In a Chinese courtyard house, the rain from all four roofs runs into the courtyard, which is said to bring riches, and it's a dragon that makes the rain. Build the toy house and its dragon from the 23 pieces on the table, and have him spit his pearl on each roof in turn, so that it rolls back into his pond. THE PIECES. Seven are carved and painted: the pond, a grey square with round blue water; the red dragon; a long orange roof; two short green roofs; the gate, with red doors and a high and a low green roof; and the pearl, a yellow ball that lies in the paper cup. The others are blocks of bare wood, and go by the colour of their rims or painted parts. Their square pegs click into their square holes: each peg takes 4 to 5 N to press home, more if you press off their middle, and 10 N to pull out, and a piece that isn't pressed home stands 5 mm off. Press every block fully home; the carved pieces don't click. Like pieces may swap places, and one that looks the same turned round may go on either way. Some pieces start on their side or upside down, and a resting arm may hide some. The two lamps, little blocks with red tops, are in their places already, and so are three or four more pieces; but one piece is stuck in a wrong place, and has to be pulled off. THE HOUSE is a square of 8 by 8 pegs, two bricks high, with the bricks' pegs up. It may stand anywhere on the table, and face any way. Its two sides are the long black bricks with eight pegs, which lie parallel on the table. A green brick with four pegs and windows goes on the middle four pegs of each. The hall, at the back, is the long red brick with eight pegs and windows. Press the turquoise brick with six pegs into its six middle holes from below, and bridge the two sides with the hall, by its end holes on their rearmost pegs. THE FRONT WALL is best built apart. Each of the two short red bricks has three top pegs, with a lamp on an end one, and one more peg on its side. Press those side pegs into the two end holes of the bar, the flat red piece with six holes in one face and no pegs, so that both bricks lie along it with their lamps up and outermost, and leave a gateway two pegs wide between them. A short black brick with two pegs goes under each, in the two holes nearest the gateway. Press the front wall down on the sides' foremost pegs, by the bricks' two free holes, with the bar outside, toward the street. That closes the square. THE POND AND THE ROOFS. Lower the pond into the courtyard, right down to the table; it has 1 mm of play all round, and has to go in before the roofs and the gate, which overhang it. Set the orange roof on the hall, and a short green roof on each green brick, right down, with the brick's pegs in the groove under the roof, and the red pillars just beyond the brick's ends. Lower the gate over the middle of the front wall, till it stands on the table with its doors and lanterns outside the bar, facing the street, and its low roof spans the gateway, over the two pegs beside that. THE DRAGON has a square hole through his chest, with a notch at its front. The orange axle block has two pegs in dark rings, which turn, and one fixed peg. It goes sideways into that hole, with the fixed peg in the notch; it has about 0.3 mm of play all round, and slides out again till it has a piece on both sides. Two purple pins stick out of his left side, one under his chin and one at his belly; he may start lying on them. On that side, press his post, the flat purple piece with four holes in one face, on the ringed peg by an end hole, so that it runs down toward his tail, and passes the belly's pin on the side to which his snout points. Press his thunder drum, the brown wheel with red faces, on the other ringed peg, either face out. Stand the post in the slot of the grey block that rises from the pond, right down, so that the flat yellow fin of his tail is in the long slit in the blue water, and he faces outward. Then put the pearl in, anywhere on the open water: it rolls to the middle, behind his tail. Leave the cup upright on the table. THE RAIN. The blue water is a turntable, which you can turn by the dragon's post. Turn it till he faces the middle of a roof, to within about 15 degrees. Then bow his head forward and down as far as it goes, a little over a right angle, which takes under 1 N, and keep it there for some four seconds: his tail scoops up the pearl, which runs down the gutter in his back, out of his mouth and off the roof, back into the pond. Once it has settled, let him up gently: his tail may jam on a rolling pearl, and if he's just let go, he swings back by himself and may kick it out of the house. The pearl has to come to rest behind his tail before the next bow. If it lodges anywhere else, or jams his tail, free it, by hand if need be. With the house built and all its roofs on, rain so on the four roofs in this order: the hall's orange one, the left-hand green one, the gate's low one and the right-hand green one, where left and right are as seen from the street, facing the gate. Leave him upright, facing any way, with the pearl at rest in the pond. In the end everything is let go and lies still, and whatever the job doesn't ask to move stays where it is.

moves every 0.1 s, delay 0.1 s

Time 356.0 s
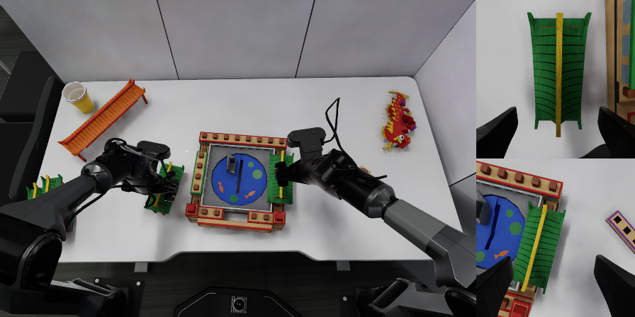C565 R537669325485589543596504526085 L443695316501600503597500476086

R518474501509482500500 L499505495
R512484500507487500500 L499505495
R507490501506491500500 L499504496
R503495501504496501500 L500502497
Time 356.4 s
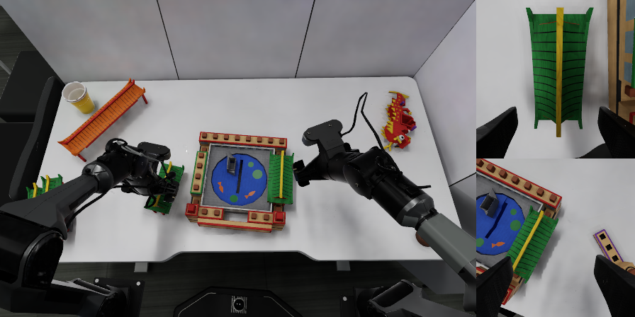C565 R541664325480587546592501540085 L443696315500600501597500476086

R501497502503498501500
R500498502
R500498502
R500498502
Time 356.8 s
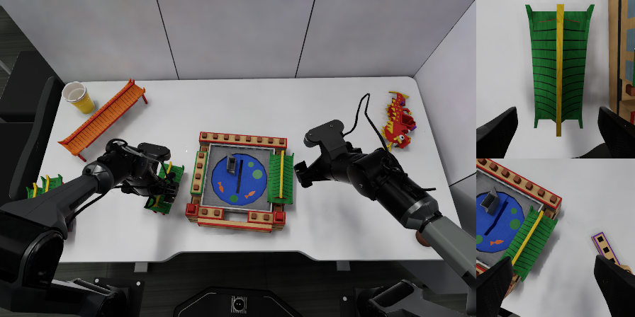C565 R542664325479586546591500541085 L442696314500600501597500476086

R500498502
R500498502
R499498502
hold
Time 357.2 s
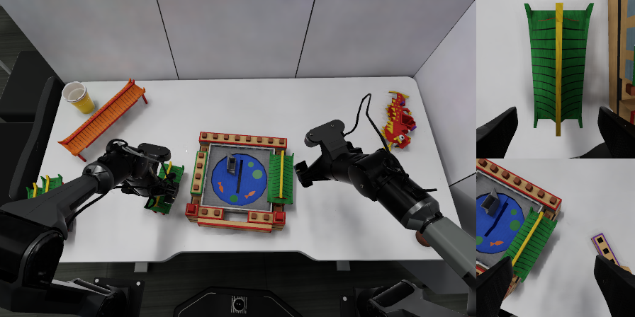C565 R542664325479586547591500541085 L443696314500600501597500476086

hold
hold
L501507501
L501515501
L501522501
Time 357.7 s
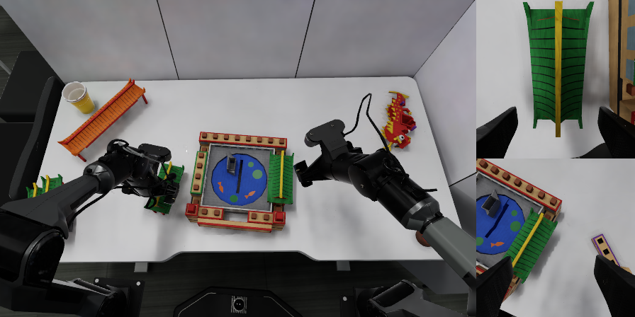C565 R541663325478585547591500541085 L443698314500600500597500476086

L501525502
L501523503
L501520503
L501512503
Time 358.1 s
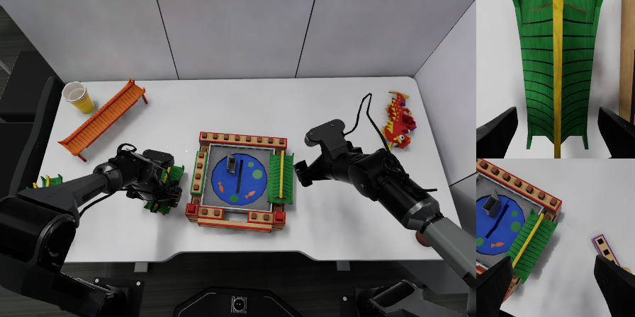C565 R541663325478585547591500541085 L443706314500600500597500476086

L501506502
L501501502
hold
hold
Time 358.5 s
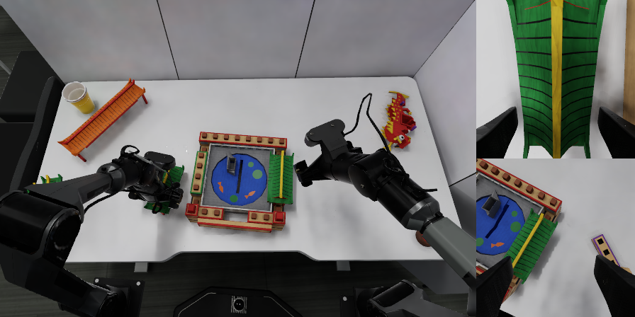C565 R541663325478585547591500541085 L443707314500600500597500476086

hold
L500500501501500500460
L500500501501500500460
L500500501500500500460
L500500501500500500460
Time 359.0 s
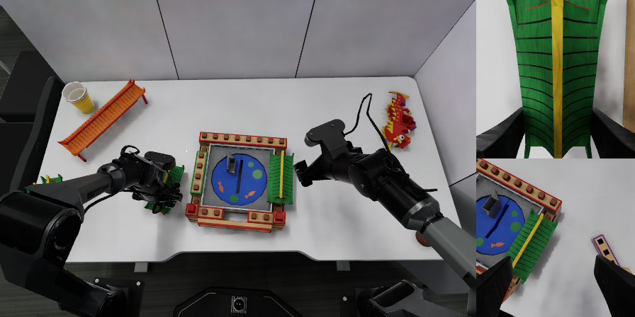C565 R541663325478585547591500541085 L443707314500600501597500476066

L499500500500500500460
L499500500500500500460
L500500501
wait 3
L500492501
L500484501
L507463506501499499490
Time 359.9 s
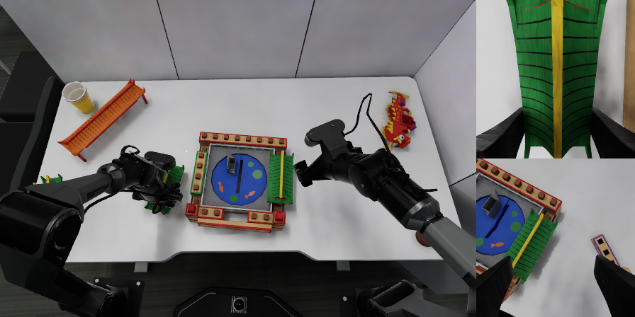C565 R541663325478585547591500541085 L443707314500600500597500476066

L514444513501498499490
L532438518501494499490
L546440519501491499490
L554458514500490500490
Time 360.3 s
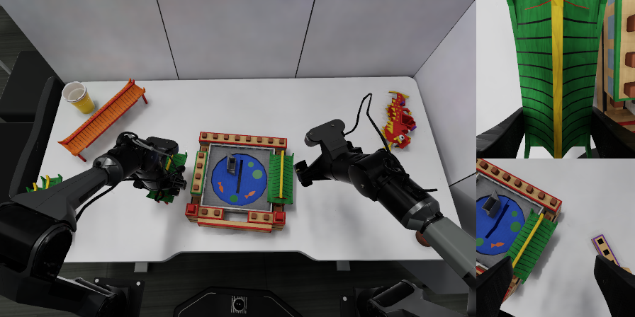C565 R541663325478585547591500541085 L455688321501600502598500481066

L554475511499489500490
L539497506498492501490
L526508503498494501490
L512511502500497501490
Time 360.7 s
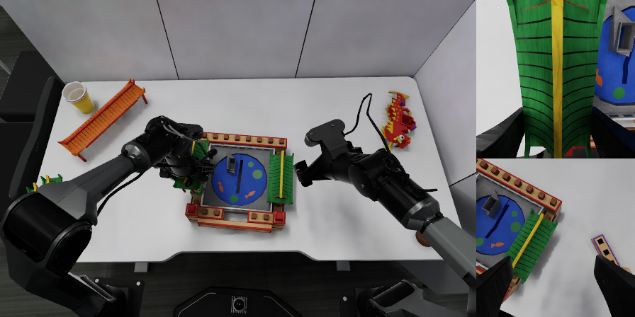C565 R541663325478585547591500541085 L467687322500600500599500489066

L506510503
L502504504
L501501503
hold
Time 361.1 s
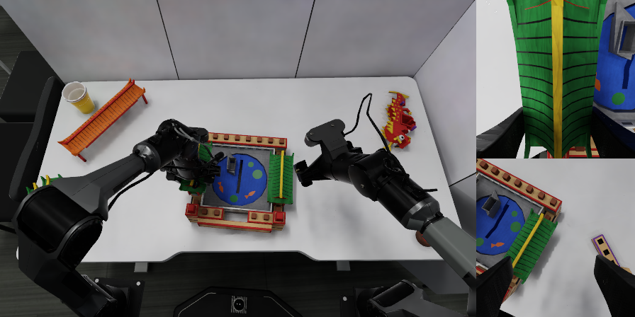C565 R541663325478585547591500541085 L468690322499600500599501490066

hold
L500498501
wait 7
L500501501
L500503502
L500505502
L500507501
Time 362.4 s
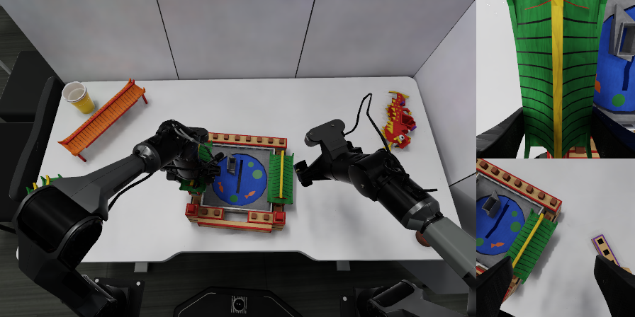C565 R541663325478585547591500541085 L469690323500600501599501490066

L499509500
L499510500
L499511500
L499512500
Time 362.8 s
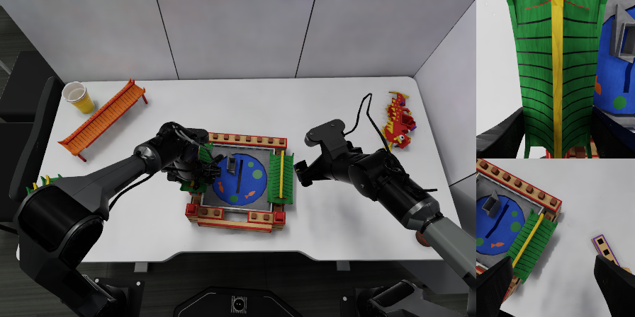C565 R541663325478585547591500541085 L469692323500600502599500490066

L499511500
L499511500
L499511500
L499510500
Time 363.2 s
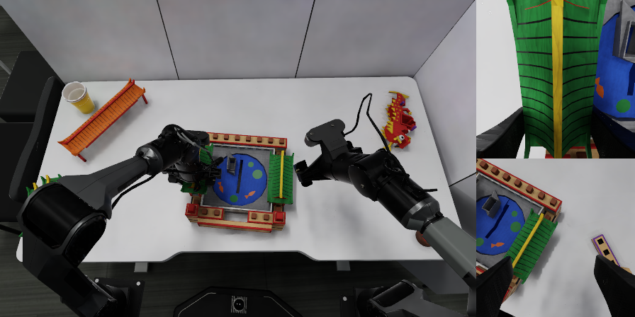C565 R541663325478585547591500541085 L469695323500600502599500490066

L498511500
L498511500
L499510500
L498510499498499501490
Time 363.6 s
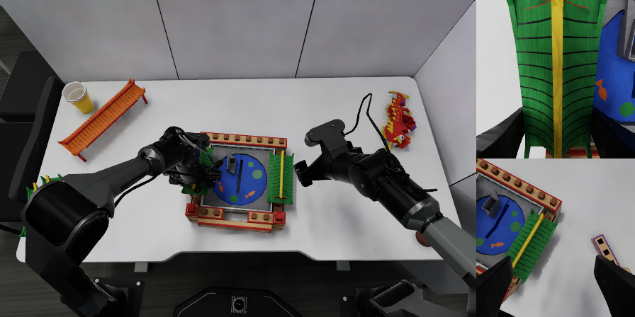C565 R541663325478585547591500541085 L469697322500600502599500490066

L497511498
L497510498
L496510497497499501490
L495510495496499502490
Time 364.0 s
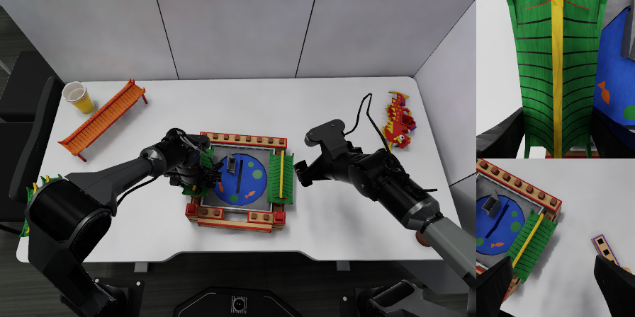C565 R541663325478585547591500541085 L469699322500600501599501490066

L495510494496499502490
L500500500500500500490
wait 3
L497508496498500501490
L494515492496500503490
L494514492496500502490
L495513493496500502490
L495513493496500502490
L495513493496500502490
L495513493496500502490
L495513493496500502490
L495513492496500502490
L495513493496500502490
L497507496498500501490
L499501499500500500490
L499495499
L499488499
L499479499
L499471500
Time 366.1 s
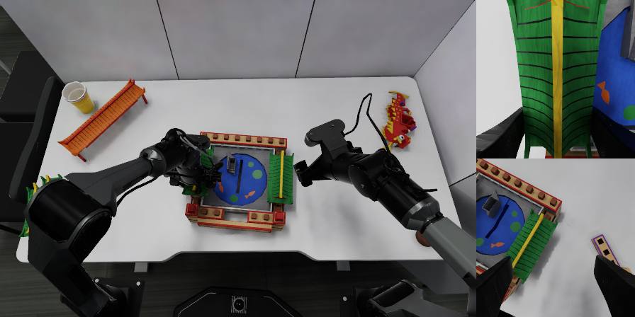C565 R541663325478585547591500541085 L468696322500600502599500490066

L499467500
L500467501
L500479501499500500490
L499491501
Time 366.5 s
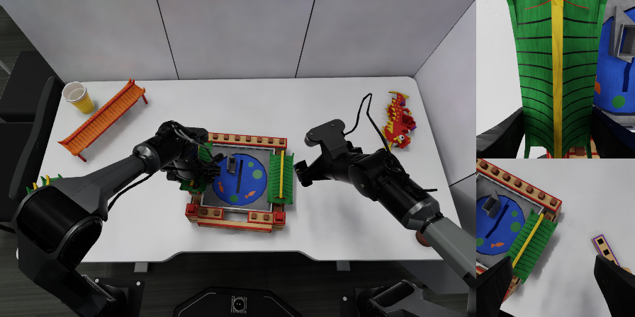C565 R541663325478585547591500541085 L469689323500600502600501490066

L499501501
L500505501
L500504500
L500504500
L500503500
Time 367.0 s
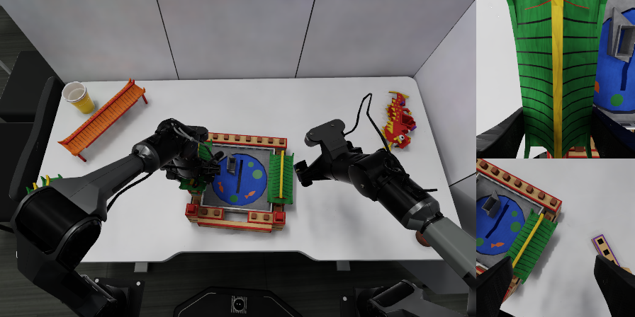C565 R541663325478585547591500541085 L468689323499600501600501490066

L500503500
L500503500
L500502500
L500502500
L499503500
L499502500
L500502500
L500502500
L500502500
L500502500
L500502500
L500502500
L500502500
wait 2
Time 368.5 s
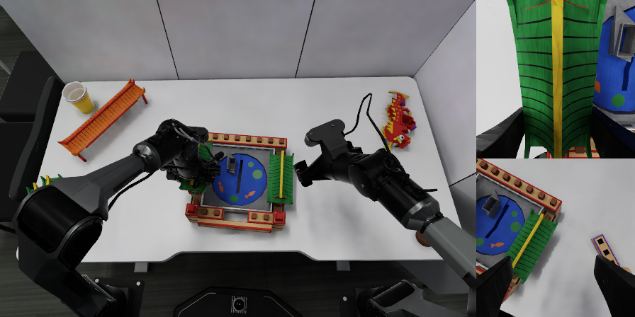C565 R541663325478585547591500541085 L468690323499600501599501490066

hold
hold
L500502501
L499504501
L499506501
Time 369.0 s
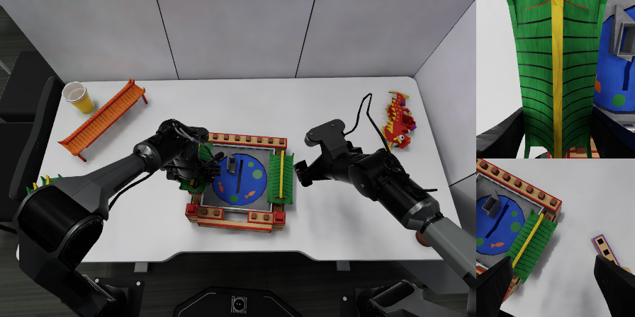C565 R541663325478585547591500541085 L468690323499600501599501490066

L499507500
L500508499
L500509499
L500509499
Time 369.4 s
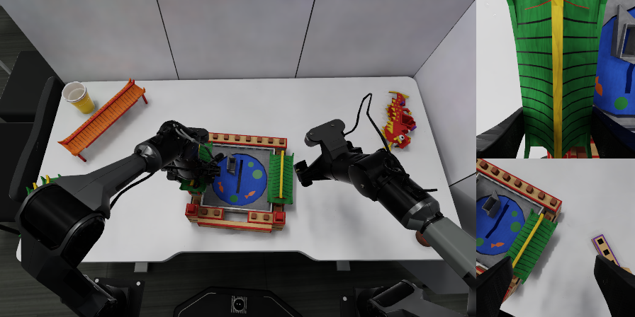C565 R541663325478585547591500541085 L468692323499600501599501490066

L500511500
L500509500
L500509500
L500509500
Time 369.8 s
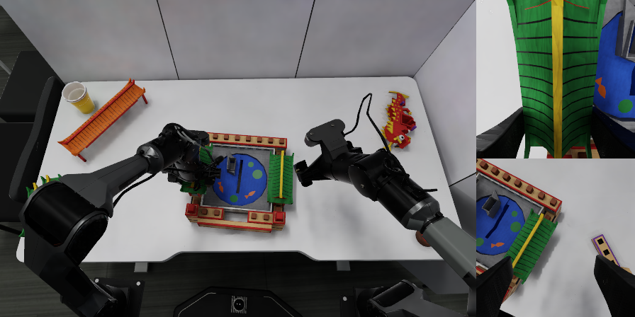C565 R541663325478585547591500541085 L468695323499600500599501489066

L500508500
L500508500
L500509500
L500509500
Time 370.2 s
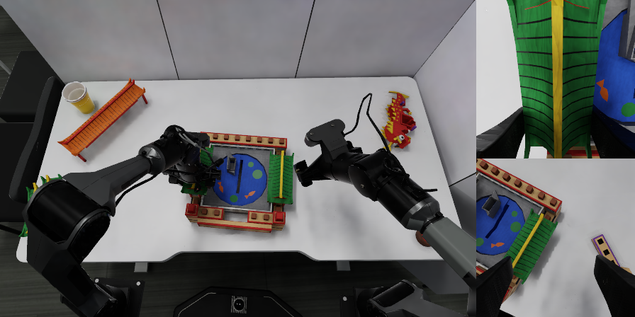C565 R541663325478585547591500541085 L468697323499600500599501489066

L499509499499499500490
L498510498
L498508498
L500500500
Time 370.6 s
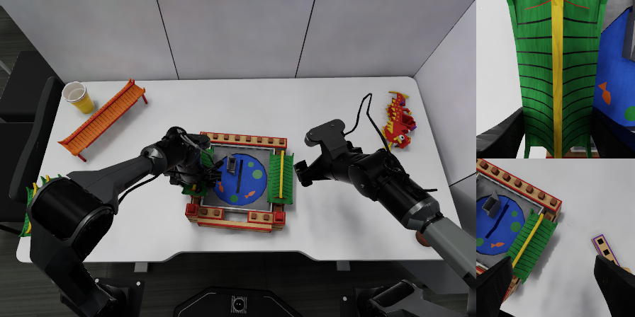C565 R541663325478585547591500541085 L468699323499600500599501490066

hold
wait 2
L500500500500500500521
L500500500500500500521
L500500500500500500517
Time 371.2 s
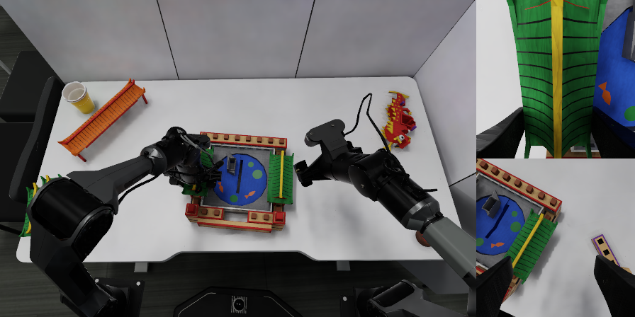C565 R541663325478585547591500541085 L468699323499600500599501490084

hold
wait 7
L500491500
L500481500
L500466503502498499500
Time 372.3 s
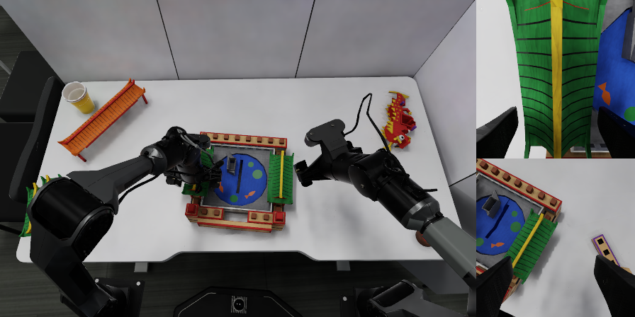C565 R541663325478585547591500541085 L469698323499600500599501490085

L498454504502496498500
L490453517504482495500
L481456529504468493500
L471466537502456492500
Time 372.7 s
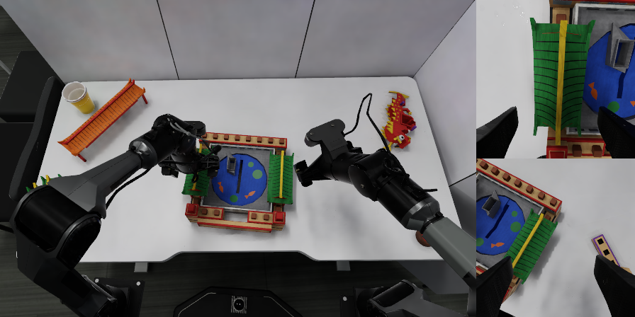C565 R541663325478585547591500541085 L467685329503600505600497504085

L466474540501450492500
L461482539499448491500
L458490538498448491500
L454495536497448491500
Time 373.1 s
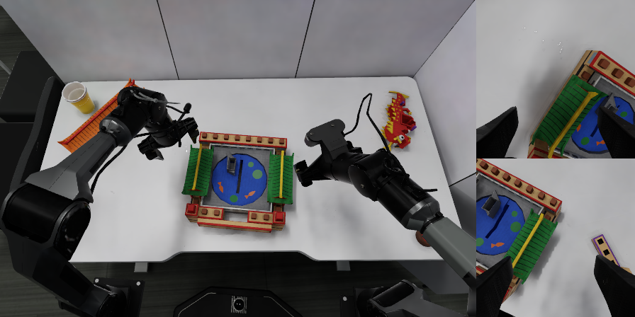C565 R541663325478585547591500541085 L455677344508599511581487557085

L452498535497448491500
L449500533497448490500
L446501531496449490500
L443503528496449489500
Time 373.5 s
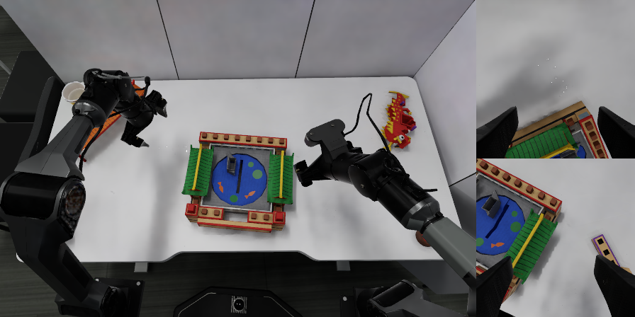C565 R541663325478585547591500541085 L438677357511598515534482592085

L440505525496449489500
L437508522496448488500
L435510519496449488500
L434513515496449488500
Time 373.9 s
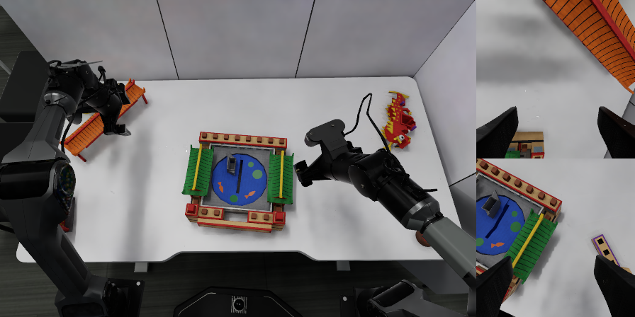C565 R541663325478585547591500541085 L414681367513597519469486594085

L433516512496450488500
L440519508496456488500
L448521505496461489500
L467519502496474492500
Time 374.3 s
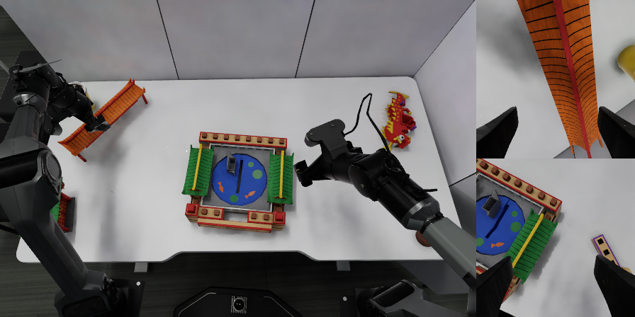C565 R541663325478585547591500541085 L395686371514597522430494571085

L483517502497484494500
L494509501498493497500
L500503501499497498500
L502499501
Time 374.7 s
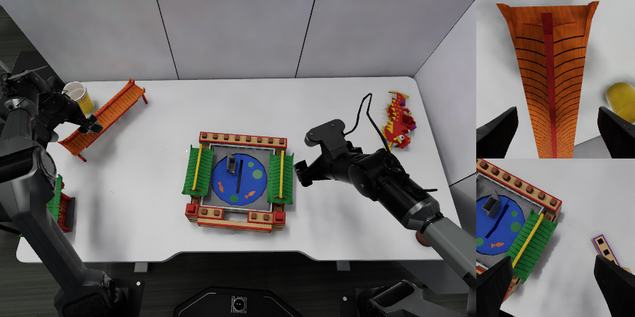C565 R541663325478585547591500541085 L390691371515597521421498562085

L504498501
L504499501
L504499500
L504499500
L504499500
L504499500
L504499500
L504499500
L504499500
L504499500
L503499500
L502499499
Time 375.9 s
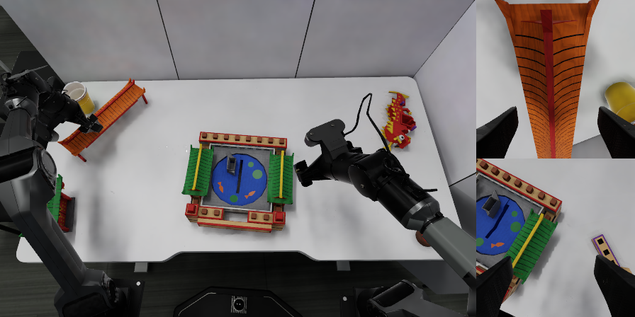C565 R541663325478585547591500541085 L390691371515597521421499561085

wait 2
L503505500
L505510501
L506516502
L507523503
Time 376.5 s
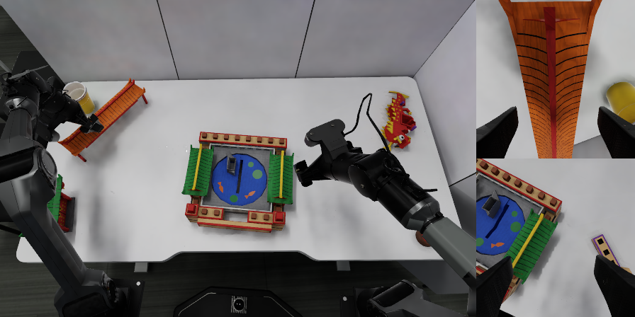C565 R541663325478585547591500541085 L391692371515597520421500561085

L505522504
L503520504
L502512503
L501507502
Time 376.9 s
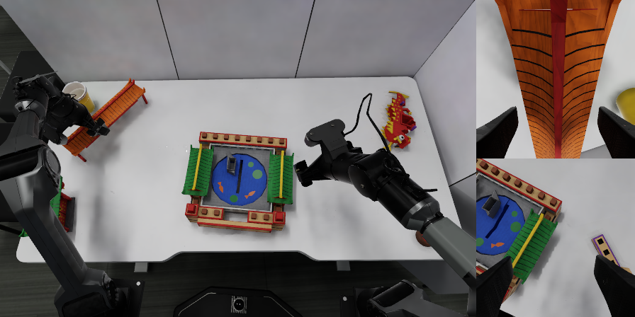C565 R541663325478585547591500541085 L393698372516597520421500561085

L500504501
L500504500
L500504500
L500504500
L500503500
L500503500
L500502500
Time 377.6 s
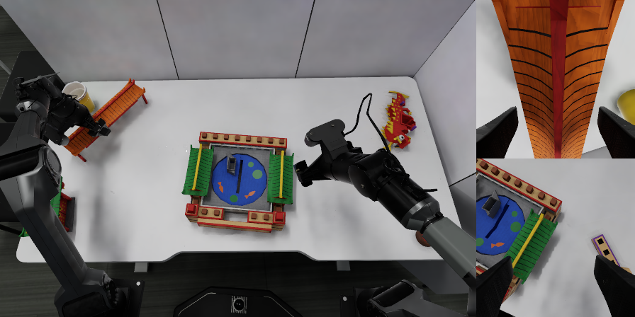C565 R541663325478585547591500541085 L393698372516597520421500561085

L500502500
L500502500
hold
hold
hold
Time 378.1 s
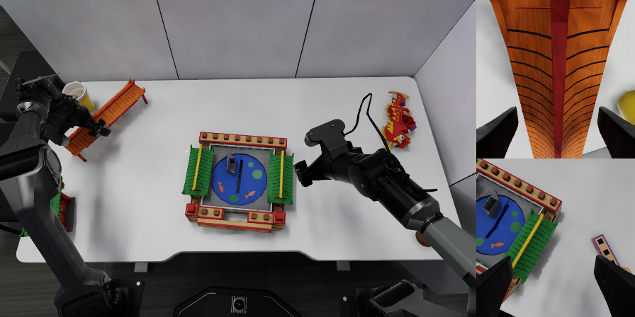C565 R541663325478585547591500541085 L392699372515597520421500561085

hold
L501500500500501500460
L501500500500500500460
L500500500500500500460
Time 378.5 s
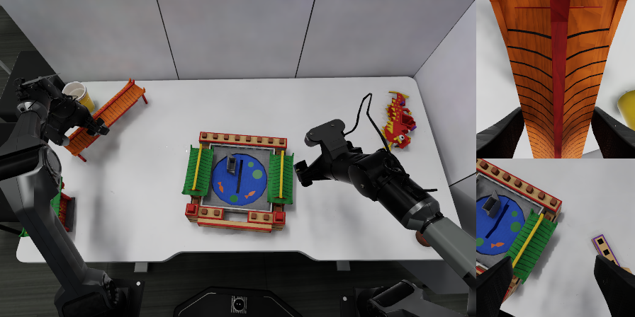C565 R541663325478585547591500541085 L393699372515597520421500561066

L500500500500500500460
L500500500500500500460
L500500500500500500460
hold
